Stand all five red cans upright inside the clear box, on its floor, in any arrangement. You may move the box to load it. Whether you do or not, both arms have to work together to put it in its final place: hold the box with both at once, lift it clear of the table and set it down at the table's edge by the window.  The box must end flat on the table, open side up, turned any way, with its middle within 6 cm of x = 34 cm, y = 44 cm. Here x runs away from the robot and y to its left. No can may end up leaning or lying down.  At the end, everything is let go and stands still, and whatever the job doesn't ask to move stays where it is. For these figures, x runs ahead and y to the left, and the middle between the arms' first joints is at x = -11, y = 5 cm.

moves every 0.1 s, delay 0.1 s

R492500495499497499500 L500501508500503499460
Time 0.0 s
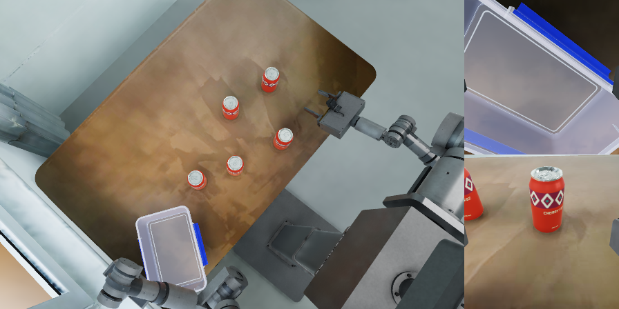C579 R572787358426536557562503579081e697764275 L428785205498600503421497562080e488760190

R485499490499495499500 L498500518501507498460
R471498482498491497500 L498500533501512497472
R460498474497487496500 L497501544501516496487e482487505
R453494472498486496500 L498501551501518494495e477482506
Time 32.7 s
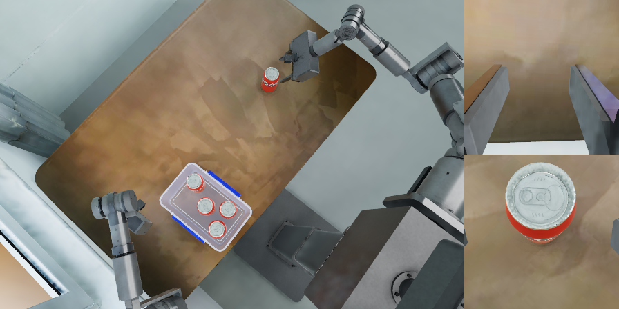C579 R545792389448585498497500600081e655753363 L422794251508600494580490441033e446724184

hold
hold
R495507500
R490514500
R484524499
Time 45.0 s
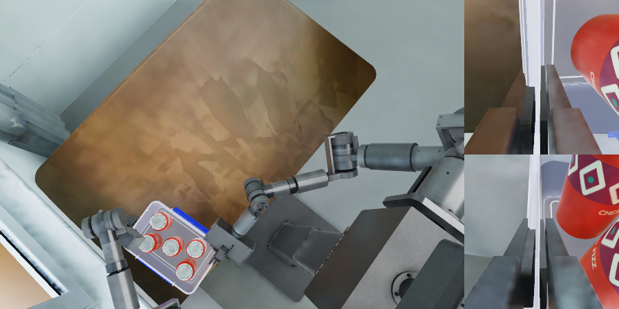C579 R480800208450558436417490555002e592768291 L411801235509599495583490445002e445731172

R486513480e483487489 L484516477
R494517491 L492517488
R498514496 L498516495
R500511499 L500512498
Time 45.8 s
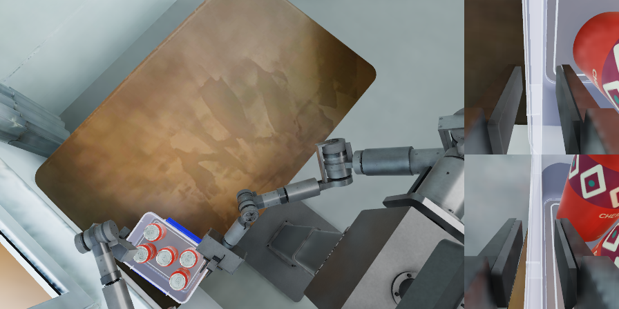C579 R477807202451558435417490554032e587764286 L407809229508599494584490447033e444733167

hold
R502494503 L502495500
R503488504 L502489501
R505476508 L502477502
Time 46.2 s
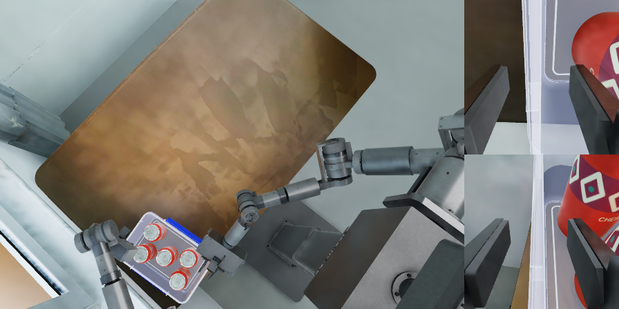C579 R477804202451558435417491554032e587764288 L407807229508599494584490446033e444732167

R508465512 L503467504
R511463517 L503464507
R513466521 L505465508
R510477518500500501540 L505474507501501500540
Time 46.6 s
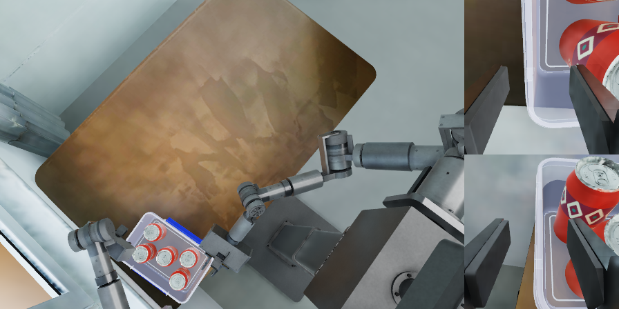C579 R483789208451558434416491554032e588765295 L409793231508599494584490447033e442728168

R507487514500500501540e501499521 L503483507501501500540
R504495508501500500528e499498515 L501492503500500500527e502500505
R500500504502500501509 L500498501500500500508e503503503
L502501501
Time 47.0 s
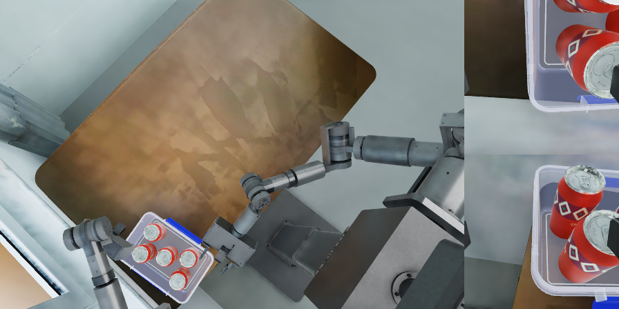C579 R484786212451558435417490554080e588765300 L409788233508600494584490447080e442727170

hold
hold
hold
hold
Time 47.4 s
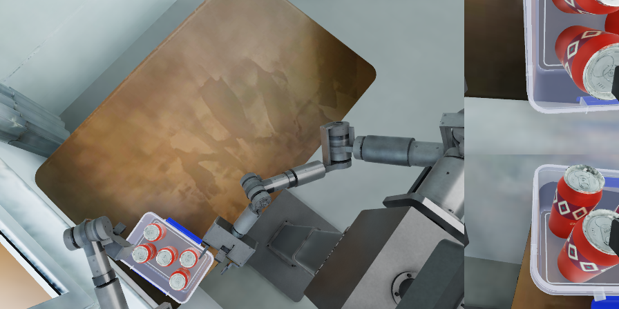C579 R484786212451558435417490554080e588765300 L410788233508599494584490447080e442727170

hold
hold
hold
hold
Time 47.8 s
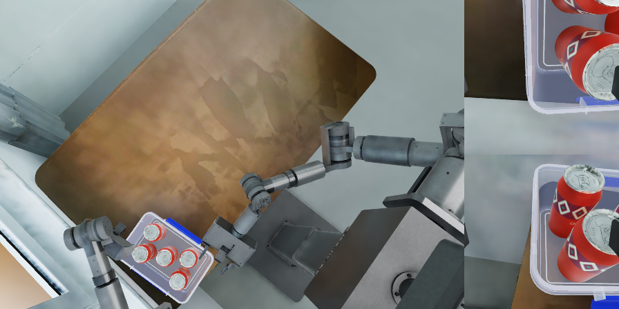C579 R484786212451558435417490554080e588765300 L410788233509599494584490447080e442727170

hold
hold
hold
hold
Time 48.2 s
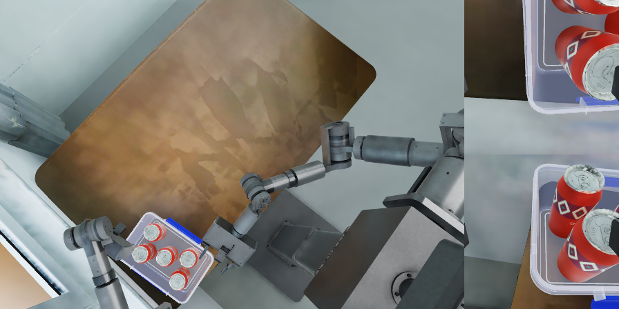C579 R484786212451558435417490554080e588765300 L410788233509599494584490447080e442727170

hold
hold
hold
hold
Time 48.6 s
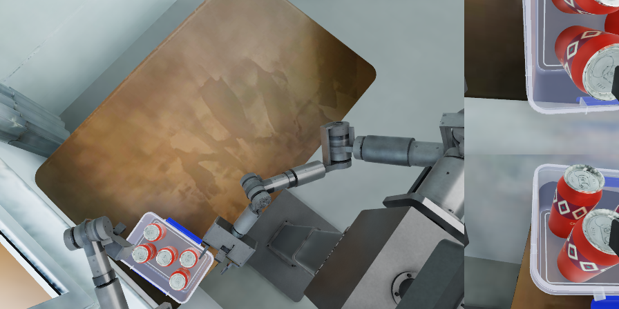C579 R484786212451558435417490554080e588765300 L410788233509599494584490447080e442727170

done
